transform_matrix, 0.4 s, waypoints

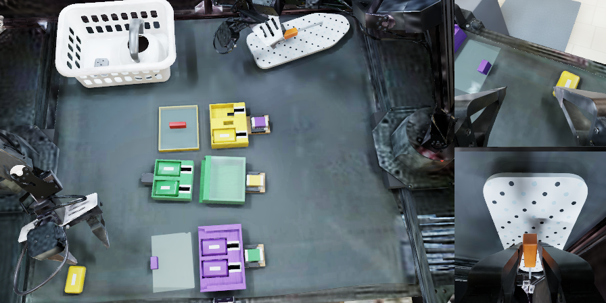R 301 -166 67, 12 -43 -89, 95 30 -2, 16. L -200 263 79, -60 -29 -75, -38 92 -6, 61. Camera -279 -7 831, 34 -2 -94, -6 -100 0
right matrix: -0.276 0.953 0.121 0.301 0.850 0.301 -0.432 -0.166 -0.448 -0.017 -0.894 0.067; gripper: 0.016
left matrix: -0.707 -0.380 -0.597 -0.200 -0.248 0.923 -0.294 0.263 0.663 -0.060 -0.747 0.079; gripper: 0.061

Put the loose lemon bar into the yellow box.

right matrix: -0.276 0.954 0.121 0.303 0.852 0.301 -0.429 -0.166 -0.446 -0.015 -0.895 0.069; gripper: 0.000
left matrix: -0.858 0.074 -0.508 -0.245 0.067 0.997 0.033 0.306 0.509 -0.006 -0.861 0.063; gripper: 0.062
